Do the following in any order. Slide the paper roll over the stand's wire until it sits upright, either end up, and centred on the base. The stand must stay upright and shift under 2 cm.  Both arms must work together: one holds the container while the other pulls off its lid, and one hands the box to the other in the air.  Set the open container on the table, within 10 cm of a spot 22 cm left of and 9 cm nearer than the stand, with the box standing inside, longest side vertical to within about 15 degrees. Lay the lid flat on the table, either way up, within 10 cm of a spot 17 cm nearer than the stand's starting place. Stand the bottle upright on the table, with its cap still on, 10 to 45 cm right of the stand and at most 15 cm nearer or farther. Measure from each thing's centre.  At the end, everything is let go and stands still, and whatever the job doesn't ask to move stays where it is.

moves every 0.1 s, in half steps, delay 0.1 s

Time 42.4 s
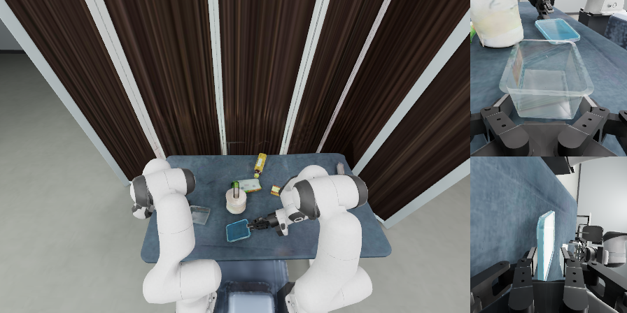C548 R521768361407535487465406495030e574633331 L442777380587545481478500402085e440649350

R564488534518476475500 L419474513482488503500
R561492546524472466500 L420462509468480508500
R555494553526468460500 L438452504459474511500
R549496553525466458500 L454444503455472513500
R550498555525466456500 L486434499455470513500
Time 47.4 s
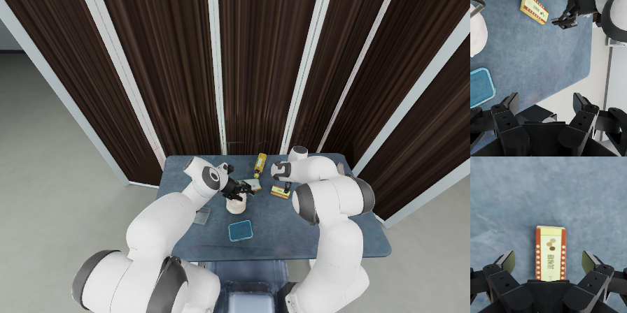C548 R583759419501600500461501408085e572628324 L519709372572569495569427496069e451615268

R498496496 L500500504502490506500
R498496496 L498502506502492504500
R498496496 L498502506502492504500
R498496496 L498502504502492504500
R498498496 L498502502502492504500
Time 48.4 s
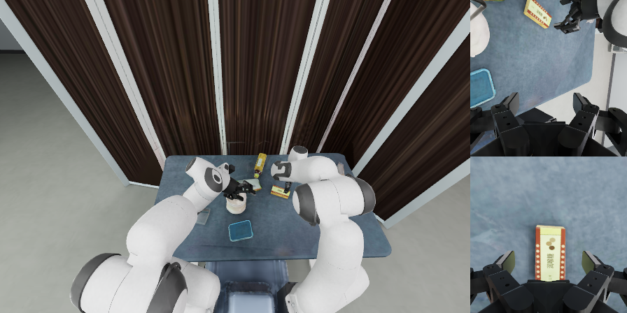C548 R582759419501600500461501408085e572627323 L519708372571571499571429498069e451616266

hold
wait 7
R500514500
R500528500
R500550500500502500495
R502564502500502500495
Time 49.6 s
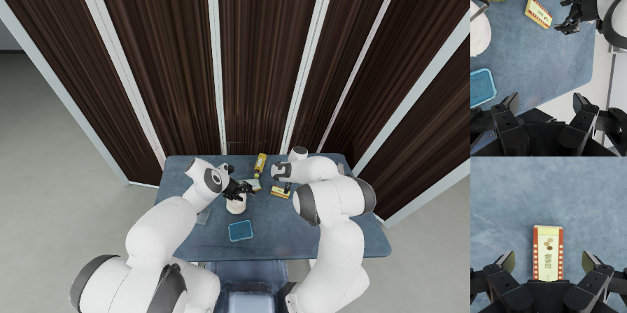C548 R582759418500600500461500408085e573627323 L519708372571571499571429499069e451616266

R502568504
R501566508
R499558510
R499550512
R499540514
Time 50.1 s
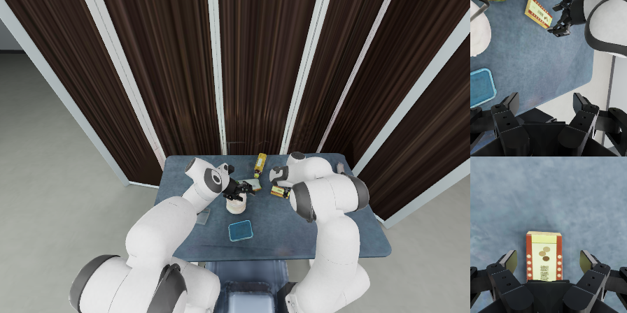C548 R582769416501600499461500408080e571631328 L519708372571571499571429499069e451616266

R501536516
R501532516
R501532516
R501534516
R499532518
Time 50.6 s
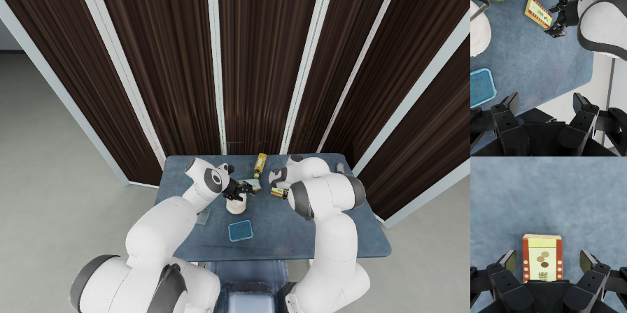C548 R582773416501600499460500408080e571633330 L519708372571571499571429499069e451616266

R499526518
R499522518
R499516520
R499514520
R501514520502500504460
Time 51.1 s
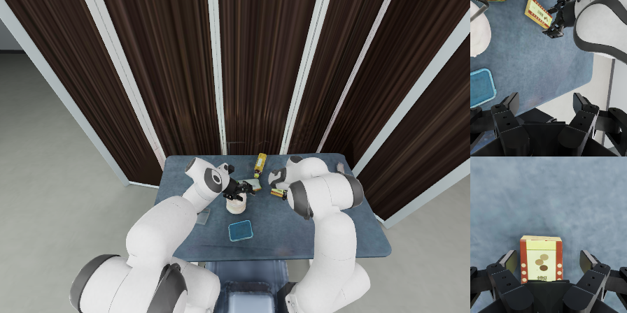C548 R582775416501600499460500408080e571634331 L519708372571571499571429499069e451616266

R501514518500500504460
R501514516500500502460
R501512512500498502460
R498508506500498500460
R498504502500500500460
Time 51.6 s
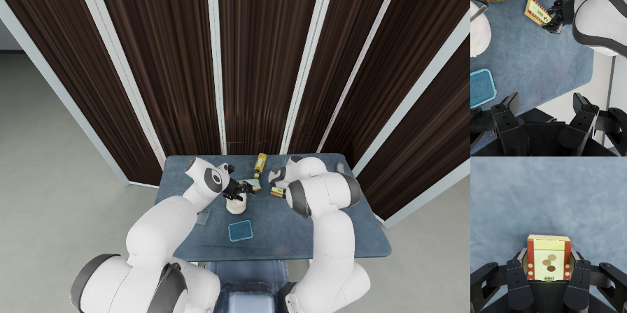C548 R582776418500600500460500408047e571635333 L519708372571571499571429499069e451616266

R500504500500500500460
R500504498500500500460
R500504498500500500460
R500504498
R500504498
R500504498
R500504498
R500504498
R500504498
R500504498
R500504498
R500504498
R500504498
R500504498
R500504498
R498488498
R496472496
R481442477501496510490
